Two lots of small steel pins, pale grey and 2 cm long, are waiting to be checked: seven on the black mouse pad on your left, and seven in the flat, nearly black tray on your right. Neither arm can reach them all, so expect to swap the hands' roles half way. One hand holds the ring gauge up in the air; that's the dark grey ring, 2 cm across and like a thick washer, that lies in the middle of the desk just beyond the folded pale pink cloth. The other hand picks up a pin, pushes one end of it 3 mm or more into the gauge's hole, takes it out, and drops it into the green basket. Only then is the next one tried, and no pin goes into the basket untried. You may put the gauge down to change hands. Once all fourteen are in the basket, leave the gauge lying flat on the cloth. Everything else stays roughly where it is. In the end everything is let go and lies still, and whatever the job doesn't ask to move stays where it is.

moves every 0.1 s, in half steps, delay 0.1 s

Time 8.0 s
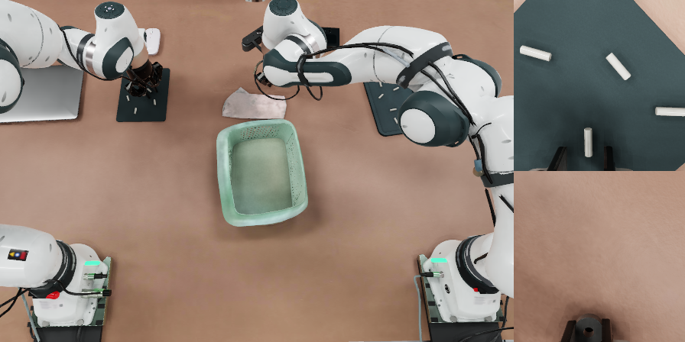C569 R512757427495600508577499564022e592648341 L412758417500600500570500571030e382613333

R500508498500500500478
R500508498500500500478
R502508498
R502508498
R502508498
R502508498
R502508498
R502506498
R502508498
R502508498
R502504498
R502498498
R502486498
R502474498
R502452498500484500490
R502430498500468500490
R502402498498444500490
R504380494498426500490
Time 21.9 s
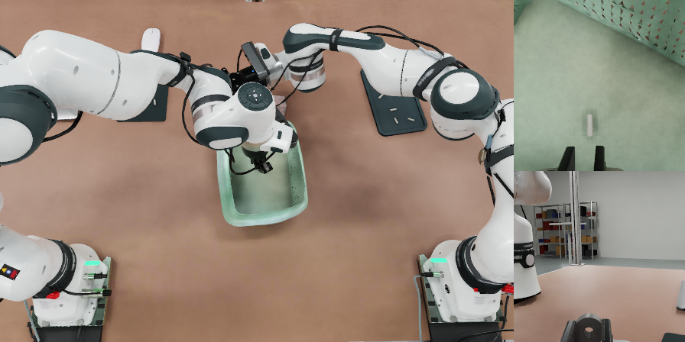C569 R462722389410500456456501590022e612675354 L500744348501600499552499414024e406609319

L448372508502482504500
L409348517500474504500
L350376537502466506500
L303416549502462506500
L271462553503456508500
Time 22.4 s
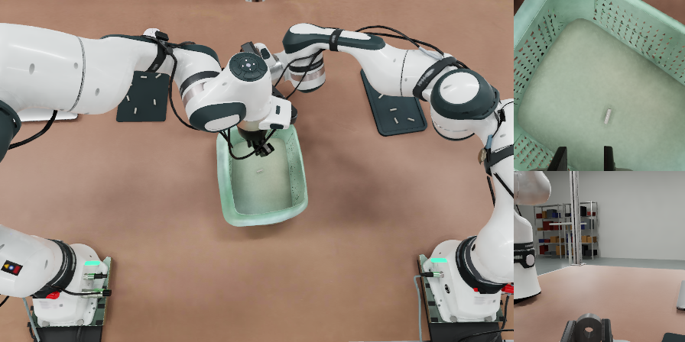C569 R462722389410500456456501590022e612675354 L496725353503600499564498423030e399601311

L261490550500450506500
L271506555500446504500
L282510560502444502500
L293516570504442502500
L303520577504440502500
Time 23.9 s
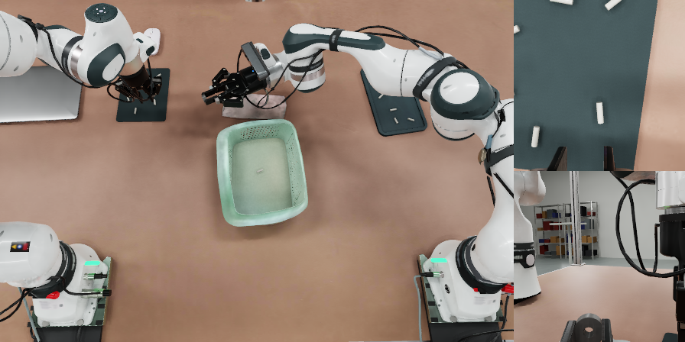C569 R462722389410500456456501590022e612675354 L414747404499600500599501513030e378602321

L504548506500492500500
L494526502
L490514501
L488510497
L488512495
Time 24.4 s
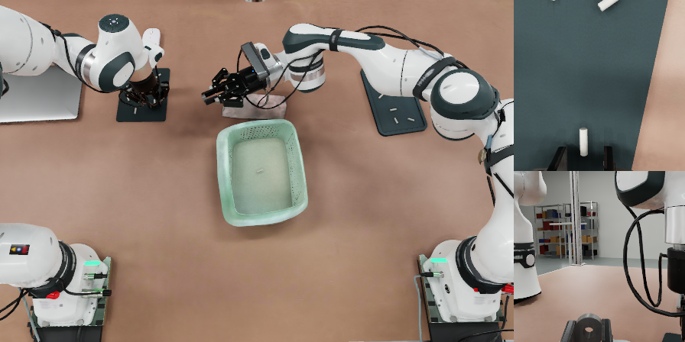C569 R462722389410500456456501590022e612675354 L416756406500600499598501517030e379609329

L490514495
L490512495
L490508495
L490506495
L490506495
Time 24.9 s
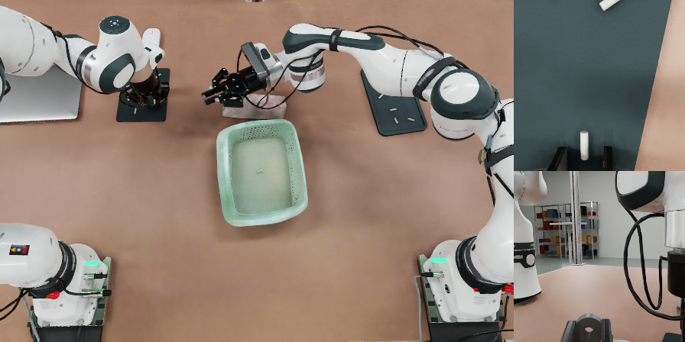C569 R462722389410500456456501590022e612675354 L416758406499600499598501518030e379609330

L490506495
L491506493
L491506493
L491506493
L491498493
L491490493
L491490493500500500470
L491490493500500500470
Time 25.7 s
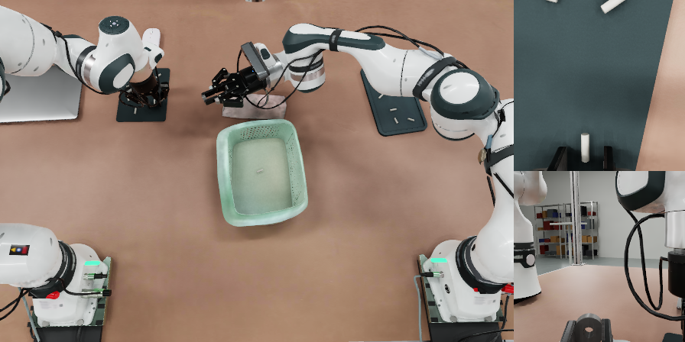C569 R462722389410500456456501590022e612675354 L416758406499600500598501518029e379609330

L491490491500500500472
L489492489498500500489
L491480489498500500495
L491470489498500500495
L495436486500510500495
L497404484500522500495
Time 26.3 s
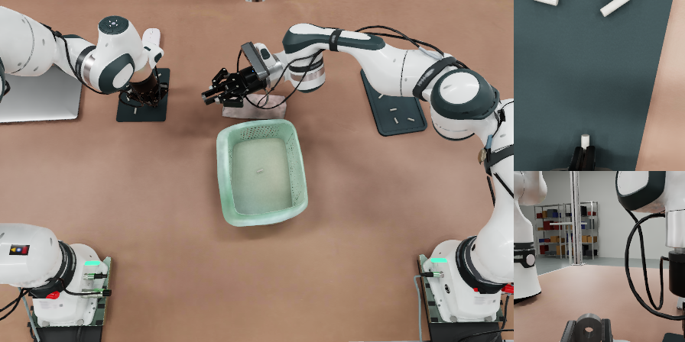C569 R462722389410500456456501590022e612675354 L416757407500600501598500518005e379608329

L523366460502540498495
L547342436502550498496
L579350402502560498496
L601370374502566498496
L616396361502570498496
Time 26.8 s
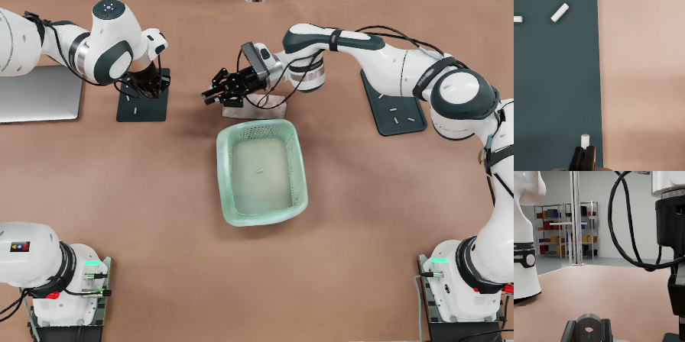C569 R462722389410500456456501590022e612675354 L424738402502600504600498492005e379600317

L620414359502570498496
L617430397502564498496
L617442435502560498496
L599456477500544498496
L582470502498532498496
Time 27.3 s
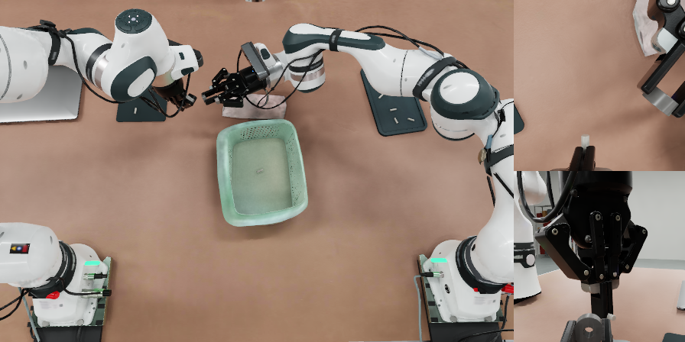C569 R462722389410500456456501590022e612675354 L448725384506600506589497454005e384593302

L559480516496520498496
L548490519494514498496
L541496517494510500496
L539498515494508500496
L539498513494506500496
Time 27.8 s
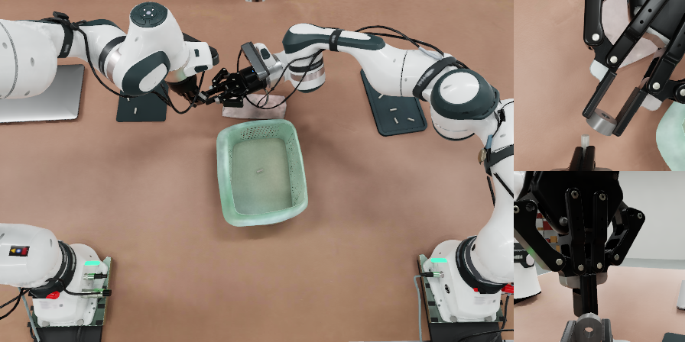C569 R462722389410500456456501590022e612675354 L457722386507600506584497446005e386594304

L537496511494504500496
L531494508
L527492508
R500498496 L525492508
R500498494 L525492506
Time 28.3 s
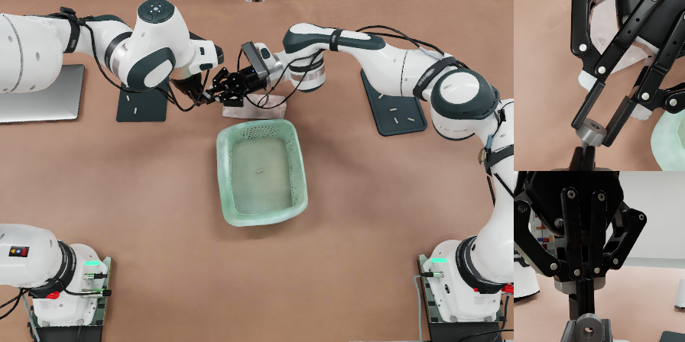C569 R462722390410501457457501590022e612675354 L459723387507600504583497445005e386595307

R500498494 L525492506
R500498494 L525492506
R500498494 L523492508
R500500494 L519494509
R498500494 L519494507
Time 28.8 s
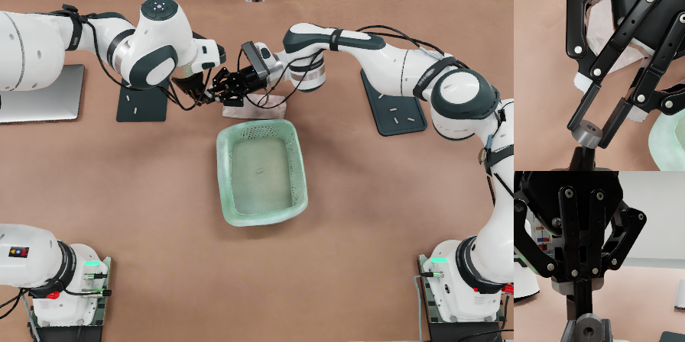C569 R462722390410500457457501590022e612675354 L460722387506600503583497444005e386595308

R497500492 L516494505
R497500490 L516494503
R495500490 L516494503
R495500490 L512496505504514498496
R497500490 L510496505504528498496
R495500490 L513496509506548498496
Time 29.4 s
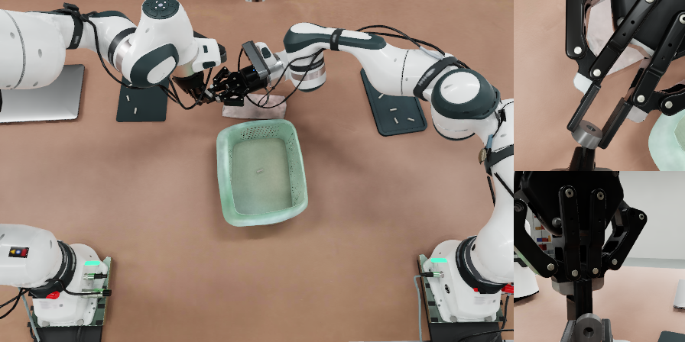C569 R463722390410500457457501590022e613675354 L460722387506600503582497443005e386596309

R495500490 L515496513506560498496
R495500490 L515496515506566498496
R495500490 L513496515504566496496
R495500490 L513496513504556496496
R495500490 L513496511504546496496
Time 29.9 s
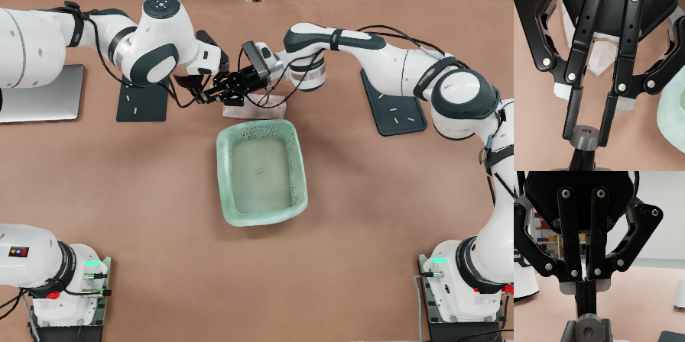C569 R463722390410500457457501590022e613675354 L460722388505600504557500418005e386596309

R495500490 L513496507502530496496
R495500490 L512496505502520496496
R495500490 L512496505502512496496
R495500490 L510496505500508494496
R495500490 L512496505500506494496
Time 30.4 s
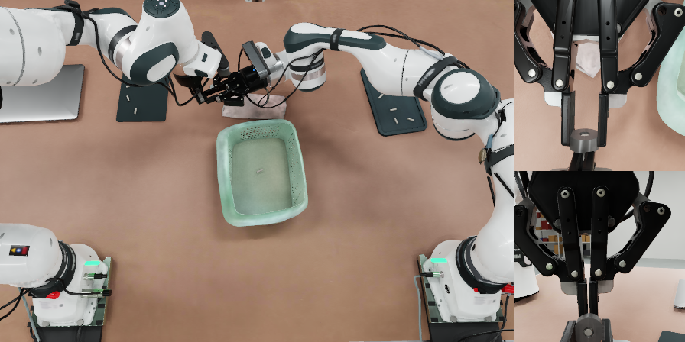C569 R463722390410500457457501590022e613675354 L460722389505600504545501411005e386596310

R495500490 L512496503500506494496
R495500490 L512496503500506494495
R495500490 L510496503500506494496
R495500490 L500498498499506492496
R495500490 L489498493499508490495
R495500490 L483500491499508490495
R495500490 L477500488499506490496
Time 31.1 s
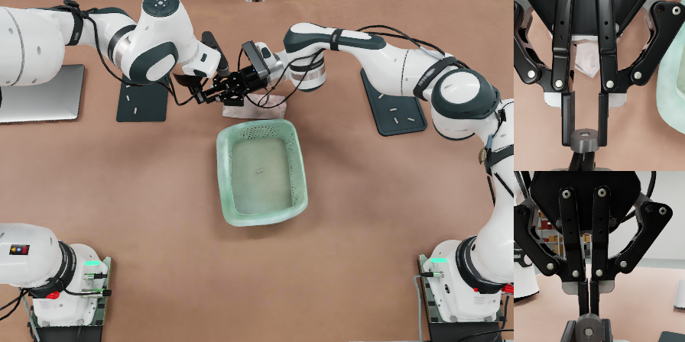C569 R462722390410500457457501590022e613675354 L460722389506600503543500410005e385596310

R497500492 L471500484501504492496
R498500494 L463500483504502494496
R500498496 L454500479504502496496
R500496498 L446498476
R502494502 L434498473
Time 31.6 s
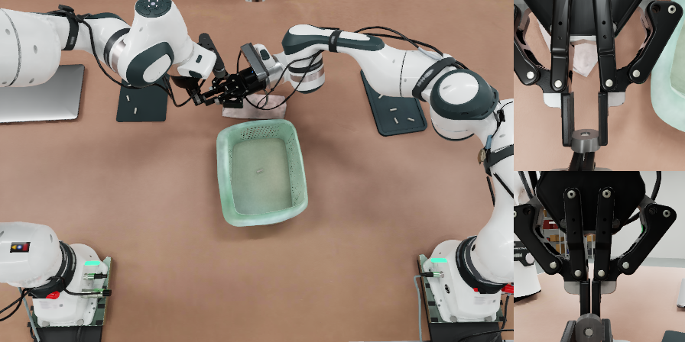C569 R462723389410501456456501590022e612675354 L459723388509600502542498409005e384596310

R504494506 L424498470
R507494508 L418500456
R507494510 L417502440
R507496510 L470498420
R509502511 L525492406506500504495
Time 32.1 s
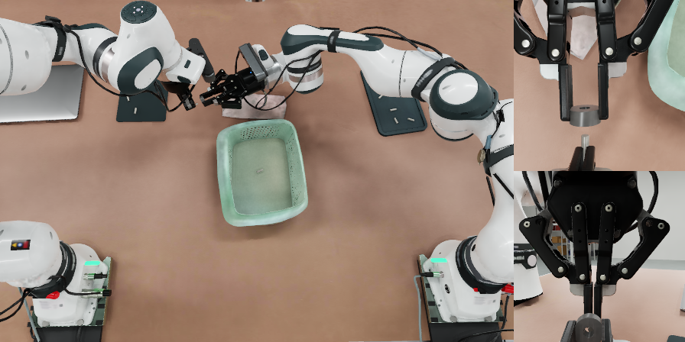C569 R461722388410500456456501590022e612675354 L453724384511599501541496409005e384594305

R511506511 L580486392506498504495
R509506509 L614486387504494506496
R506506506 L624488388505492508496
R502506500 L629490396503492510495
R500504496 L631500402499492510496
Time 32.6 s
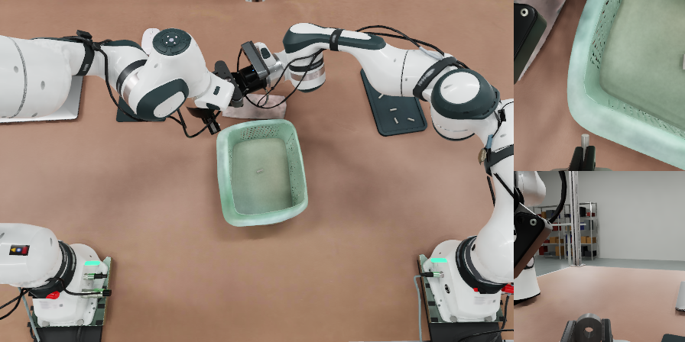C569 R462722390410500456456501590022e612675354 L473722365509600504543499410005e389593300

R498504496 L635512406495492508495
R498502496 L617560423491490509495
R498502496 L594604439489490509495
L552632466489490509495
L521640484489492509496
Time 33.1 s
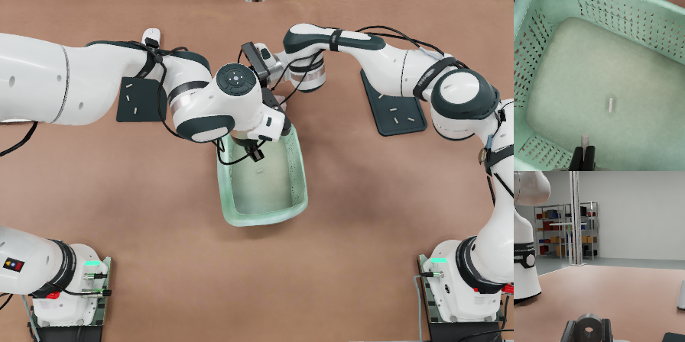C569 R462722389410500456456501590022e612675354 L496727349504600505548502412005e398599308

L504610498490492507495
L500574506494494504495
L500520506498496500519
L502480504502498500520
L498432500504500498519
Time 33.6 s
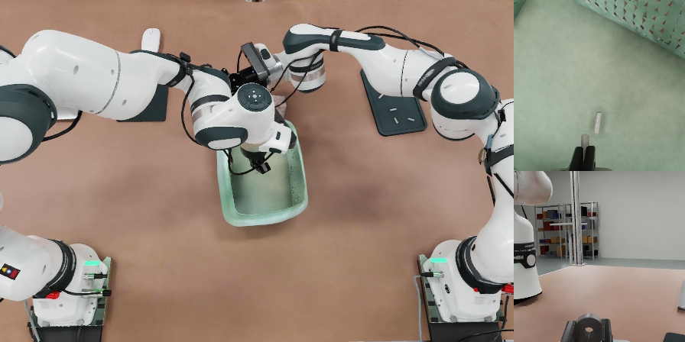C569 R462722389410500456456501590022e612675354 L498746348499600499552499415011e406609320

L492400497502502500507
L452368506502506502500
L411346517500512504500
L355374539502516504500
L307414551502518504500
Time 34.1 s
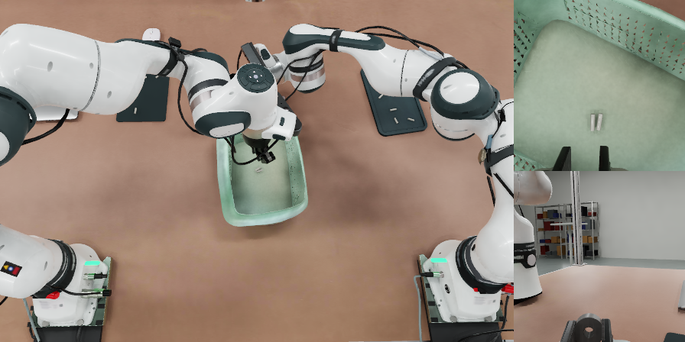C569 R462722389410500456456501590022e612675354 L500730351502600499550498413024e401604315

L277460555502520506500
L267490554502522506500
L278502559504524504500
L292506564504526502500
L303510575504526502500
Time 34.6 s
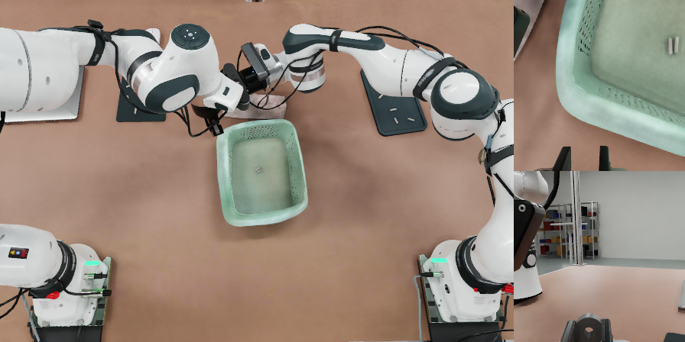C569 R462722389410500456456501590022e612675354 L467722366500600498538498407024e388593302

L312512584504528500500
L327516595504528500500
L337520602504528498500
L350526612502528498500
L363534623502530500500
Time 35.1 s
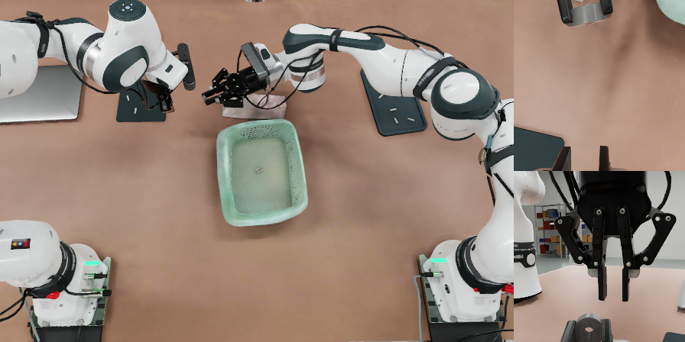C569 R462722389410500456456501590022e612675354 L435724386499600500522500402024e382593302

L378542634500530498500
L386548643498528496500
L393556646496528496500
L393560646496526496500
L412580633496524496500
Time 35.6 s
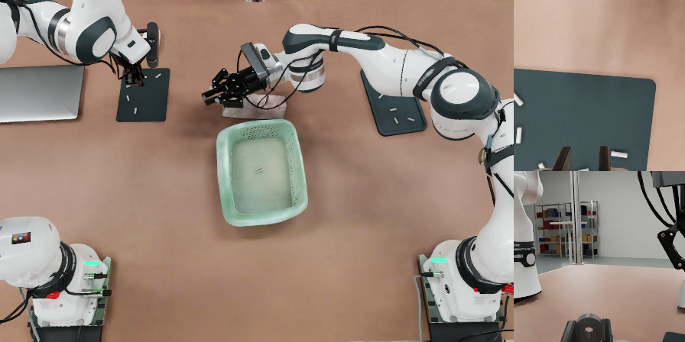C569 R462722389410500456456501590022e612675354 L411730412498600502506502400024e374600317

L429598620496522496500
L462608587496518496500
L489608561496516496500
L505586536496512498500
L510562523500510498500
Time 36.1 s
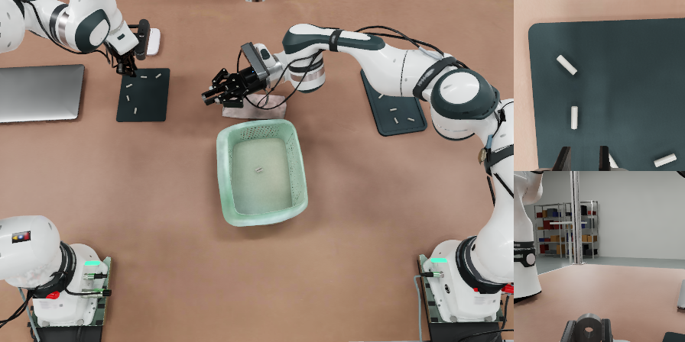C569 R462722389410500456456501590022e612675354 L399749431499600500496500400024e368615336

L507534516502508498500
L503516510504506498500
L498506506
L496504502
L496506500
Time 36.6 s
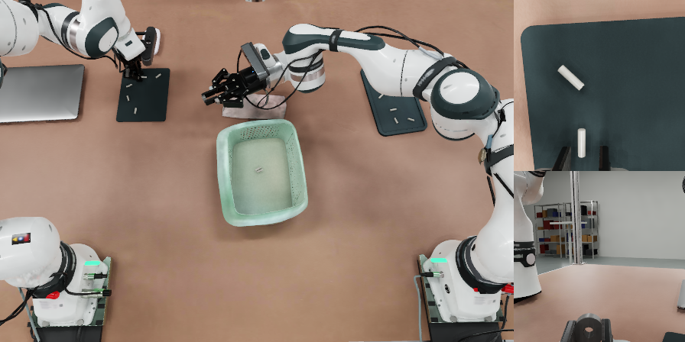C569 R462722389410500456456501590022e612675354 L401757433499600499494499400024e368622341

L498508500
L498506500
L498506500
L498506500
L498506500
L498506500
L498506498
L498506496
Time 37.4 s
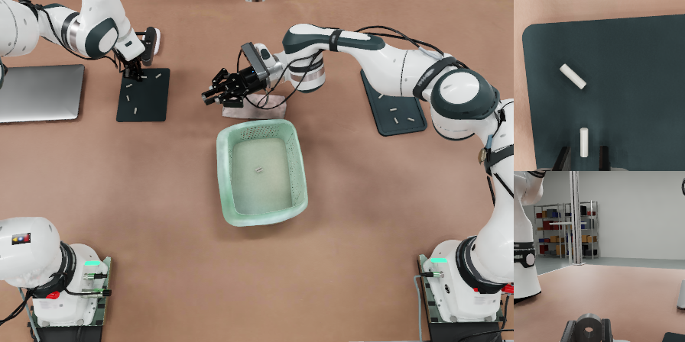C569 R462722389410500456456501590022e612675354 L401757433499600500494500400024e368622341

L498506496
L500506496
L500498496
L498490496
L498490496500500498476
L498490496500500498476
L498492494500500498477
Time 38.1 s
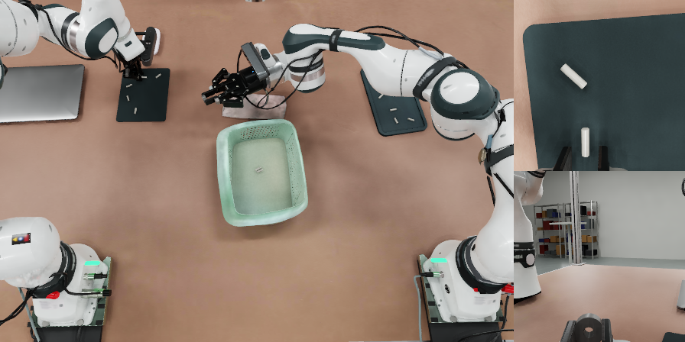C569 R462722389410500456456501590022e612675354 L401757434499600500493500400014e368622341

L500492494500500498494
L500480494500500498495
L500470494498500498495
L501438490498492498495
L505404486498482498496
L527370456496466496496
L546348422494452496496
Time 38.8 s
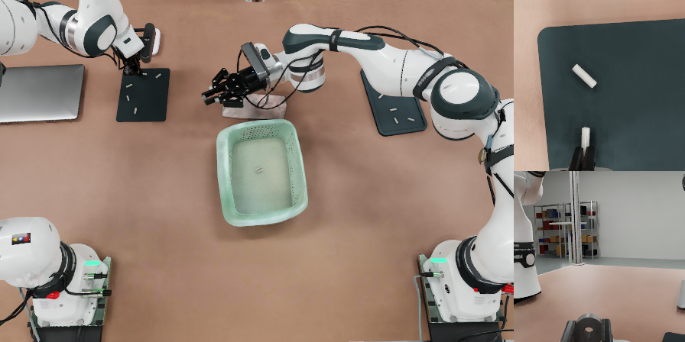C569 R462722389410500456456501590022e612675354 L401753435501600502496502400005e369620339

L573364376494438496496
L590390339492430499496
L599418316492424499496
L600436310494422498496
L601444316498420498496
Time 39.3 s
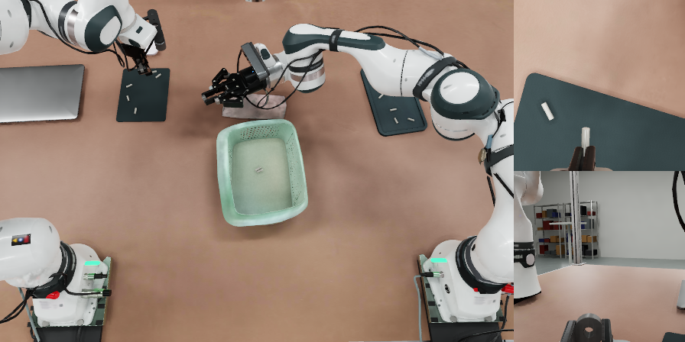C569 R462722389410500456456501590022e612675354 L418735419505600500534498406005e374605325

L597444320500420498496
L595444326500426498496
L596442332502430498496
L599446374502442500496
L602452414502452500496
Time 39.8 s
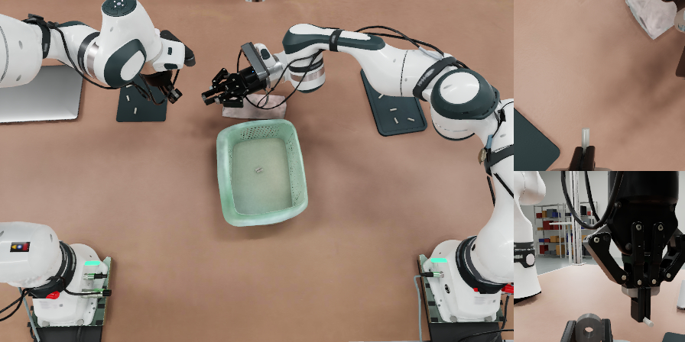C569 R462722389410500456456501590022e612675354 L441728390508600501572495430005e382595308

L585464462502468500496
L570476493500480500496
L545484511500490502496
L533492518498494502496
L527498514496494504496
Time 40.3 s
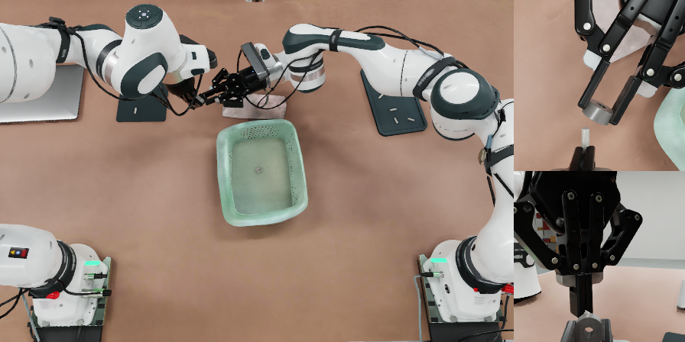C569 R462722389410500456456501590022e612675354 L456722384509599506581496442005e386593302

L525500510494496504496
L527498508494496504496
R498496496 L531496508496496502496
R498496494 L529494506
R495494490 L528492504
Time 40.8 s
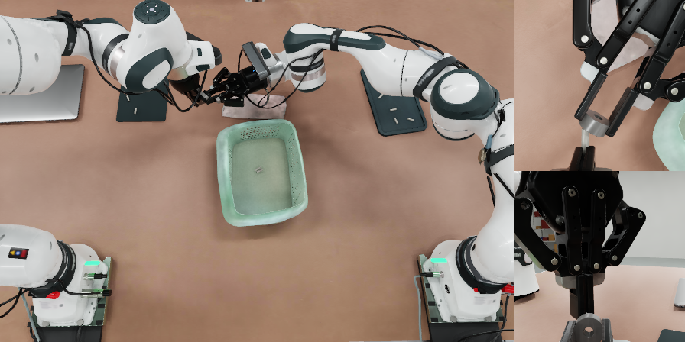C569 R463723390410501457457501590022e612675354 L458723386508600504582496443005e386595306

R495494488 L528492502
R495494488 L526490502
R495494488 L526490502
R497496488 L522490504
R497496490 L518490505
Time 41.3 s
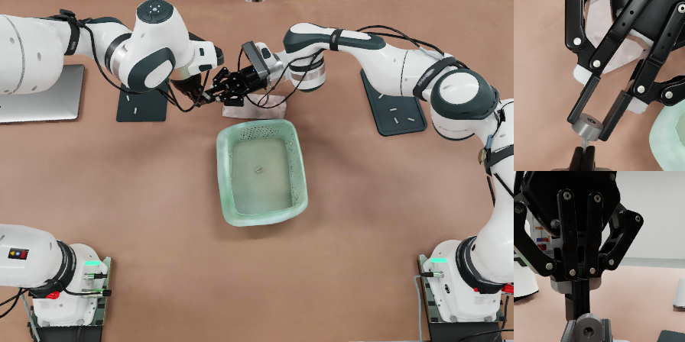C569 R462723391410500457457501590022e612675354 L459723386508600504582496443005e387595307

R497496490 L518490505
R497496490 L518490505
R497496490 L517492507500512500496
R497496490 L513494509502524500496
R497496490 L517494515504544502496
R497496490 L524492520504558502496
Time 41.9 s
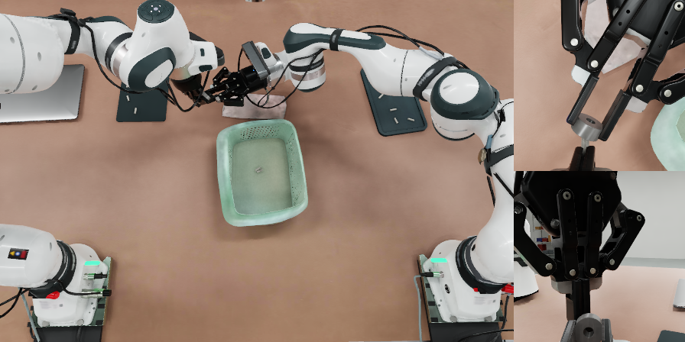C569 R462723391410500457457501590022e612675354 L459723386507600504579497438005e387595307

R497498488 L524492520504564500496
R497496488 L522492520504564500496
R497496488 L521494516502554498496
R497498488 L519494515502544498496
R497498492 L513496509502530498496
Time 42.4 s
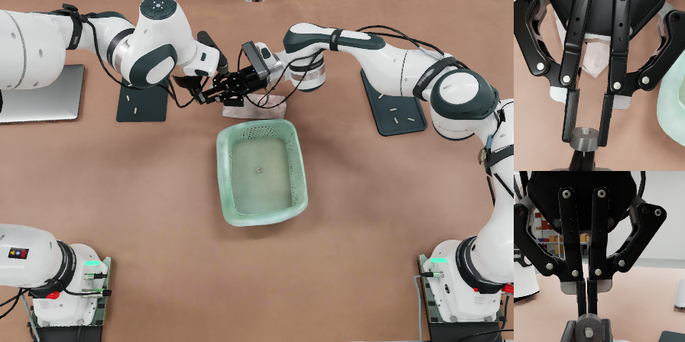C569 R462722390410500457457501590022e612675354 L460723389507600504552500414005e387596309

R497498492 L513494509500518498496
R497498492 L513494507500508498496
R497498492 L513494507
R497498492 L513494507
R497498492 L513494507
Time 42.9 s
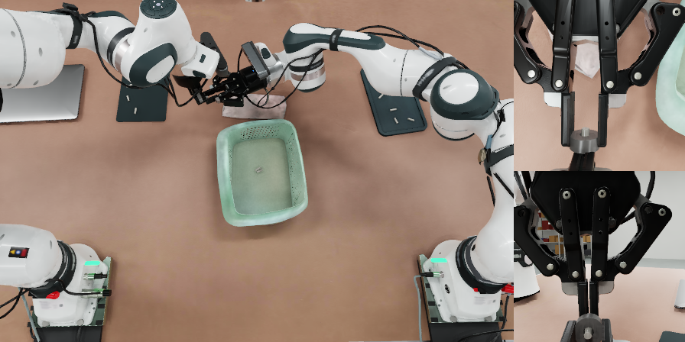C569 R462722390410500457457501590022e612675354 L460723389507600504544500410005e386596309

R497498492 L513494507
R497498492 L513494507
R497498492 L500496500500504498496
R497498492 L487498493500506498496
R497498492 L481498491500506498496
R500498494 L475500488
R500498494 L469500484
R502496496 L462498481
R504494498 L454498477
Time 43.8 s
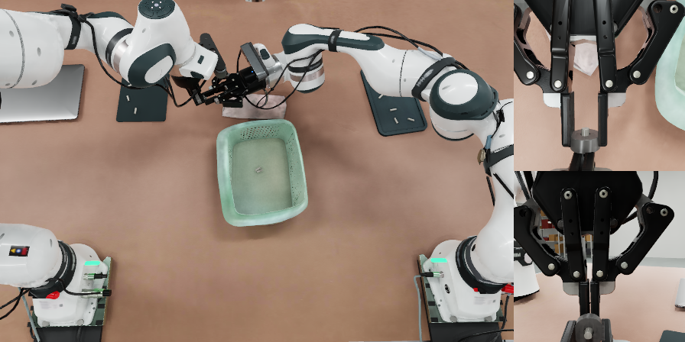C569 R462723389410501457457501590022e612675354 L459723388507600503542500409005e386596309

R504494500 L446498476
R506494502 L436498471
R506494504 L425500467
R508494505 L422500452
R508494505 L423500438
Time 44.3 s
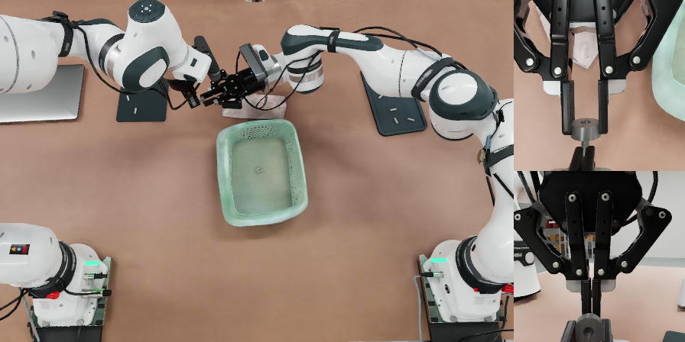C569 R461723389410501456456501590022e611675354 L455724386509600503541499409005e385594306

R508496505 L476498418
R509506509 L533490405
R509512509 L588484393502496504496
R507512508 L622480387500492506496
R504512504 L634482388501492508496
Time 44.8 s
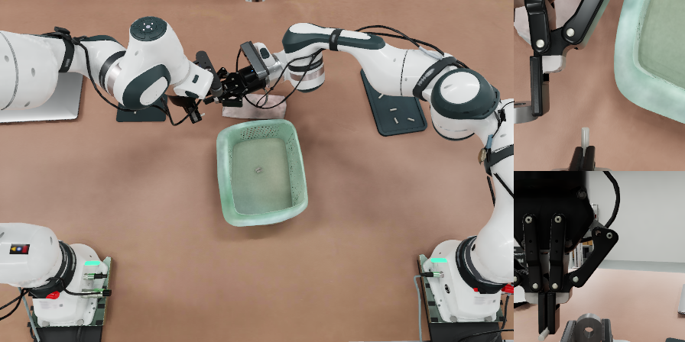C569 R462721389410499456456501590022e612675354 L460725374509600502542498409005e386593301

R500512500 L637484396501492510496
R498508498 L639494401497490510496
R498506498 L641508407493490511496
R496502500 L621556425491488511496
R496502500 L600600440491488511496
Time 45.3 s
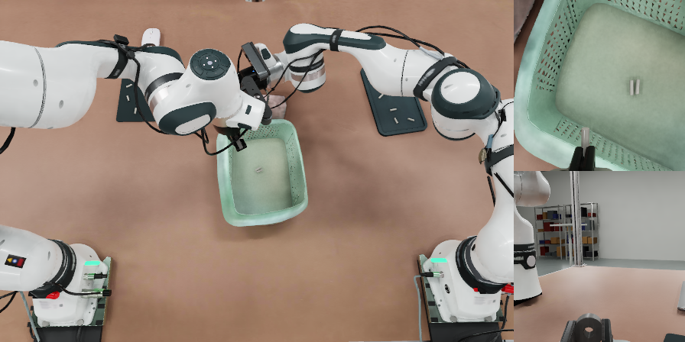C569 R462722389410500456456501590022e613675354 L488721354506600505545502411005e394595302

L558628468489490511496
L527636486489490509496
R496502502 L510608501490490507496
L503574508496492504496
L503520508500494504520
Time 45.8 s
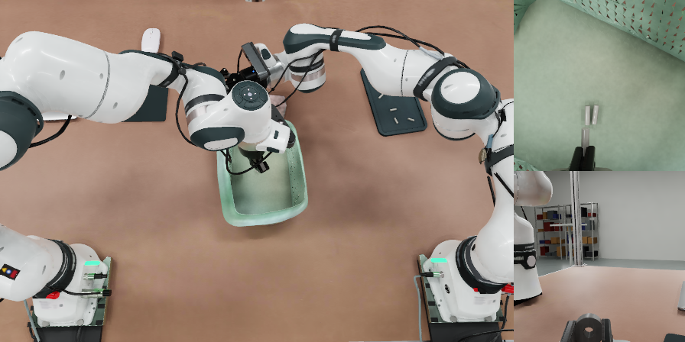C569 R462722389410500456456501590022e613675354 L498742347501600500550499413005e404606316

L502480506502496502520
R498502502 L500430504504496502520
R498502504 L492396503504496504507
L449364510502494506500
L407344521500494506500
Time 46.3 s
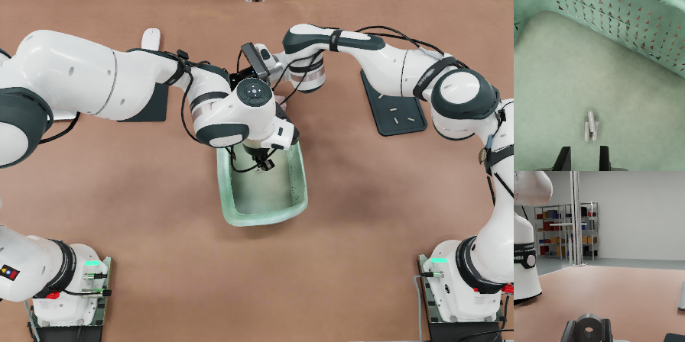C569 R462722389410500456456501590022e612675354 L501740349502600499552498415025e405607317

L349374543502496506500
L302416557503494508500
L274462559503492508500
L267488556501492508500
L282500562502490506500
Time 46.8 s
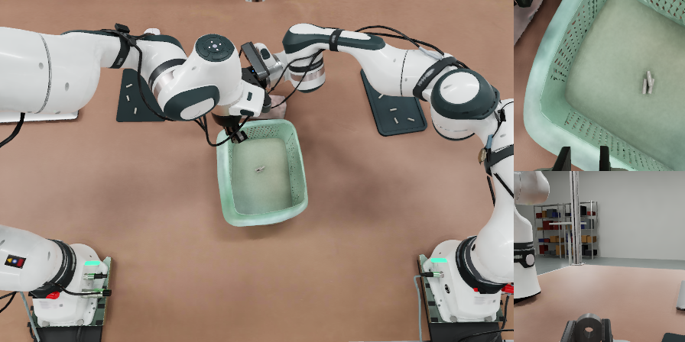C569 R462722389410500456456500590022e612675354 L479722361502600499555498416025e393595304

L295502574504490504500
L312506588504490502500
L327508599502490502500
L344516612500490502500
L361522623500490500500
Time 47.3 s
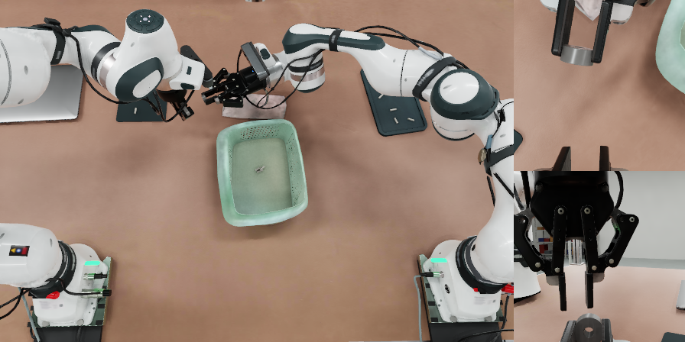C569 R462722389410500456456500590022e612675354 L444724380500600500560500420025e385592300

L382532639500490500500
L399542654498492500500
L412554663496492498500
L418560669494494498500
L430582660494494498500
